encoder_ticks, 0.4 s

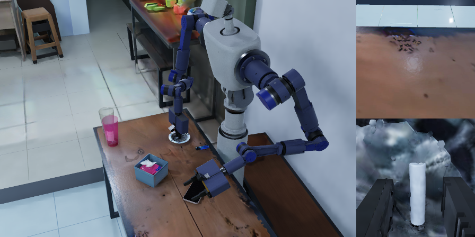R joints -75 82 41 -114 9 111 43, 218 -134 17, 0 0 -100, 16 -99 0, 20. L joints 108 94 -80 -121 23 26 -16, 369 425 171, 92 0 -38, 0 -100 0, 82. Camera 804 1474 1305, -28 -78 -56, -94 34 0
1200,2981,2514,752,2147,3306,2538,20,3282,3116,1143,668,2312,2340,1865,82

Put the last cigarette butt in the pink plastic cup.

1199,2980,2514,758,2146,3299,2536,20,3282,3116,1143,668,2312,2340,1865,82
